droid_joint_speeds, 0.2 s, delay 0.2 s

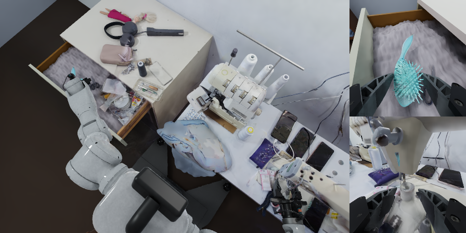R joints -112 -27 83 -75 58 -24 39, 409 -399 35, 80 52 -30, 54 -84 0, 49. L joints 80 -59 -154 -43 -8 35 4, 189 788 -111, 18 59 -79, 96 -29 0, 59. Camera 94 -16 1044, 24 19 -95, 62 -78 0

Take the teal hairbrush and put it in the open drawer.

[0.08, -0.04, -0.04, 0.03, -0.04, 0.02, 0.00, 0.36, -0.02, 0.04, 0.01, 0.12, 0.01, -0.08, -0.01, 0.78]
